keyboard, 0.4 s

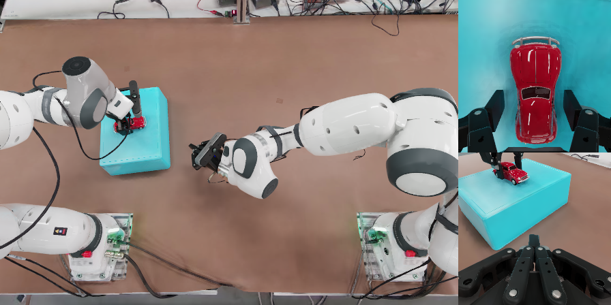R -149 918 341, -71 47 53, 60 0 80, 1. L -392 917 435, 0 100 0, 23 0 -97, 64. Camera 1036, -2 94 33, 100 2 0

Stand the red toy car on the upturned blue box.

R> x1 L> a3 r39 s2
